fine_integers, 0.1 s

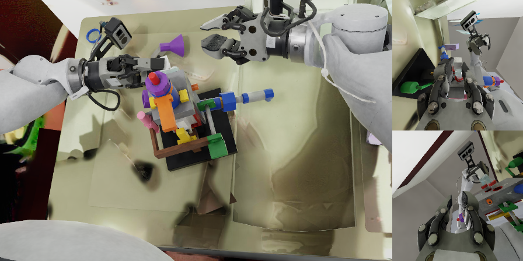R 493 -33 224, 15 99 -7, -59 3 -81, 22. L 471 72 146, 16 -99 -5, 0 -5 100, 16. Camera 105 -205 847, 31 25 -92, 11 -97 -23
49305,-3267,22372,-15357,6256,3634,2177,47071,7244,14641,16201,1195,1297,1582

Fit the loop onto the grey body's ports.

49278,-3253,22374,-15368,6241,3658,2170,47063,6696,14099,15868,1288,918,0
